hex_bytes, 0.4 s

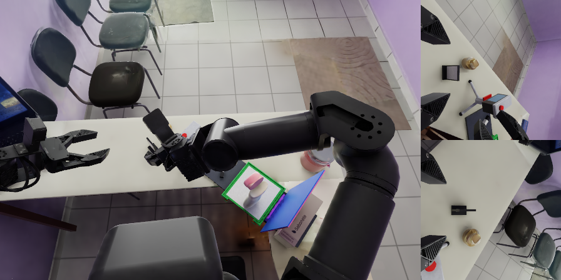R -157 723 338, -42 77 48, 76 0 65, 73. L -335 700 339, 62 57 53, 65 0 -76, 71. Camera 919, 0 89 45, 100 0 0

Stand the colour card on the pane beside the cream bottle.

7CE805A327F78187FAAA78008008008008008004CD
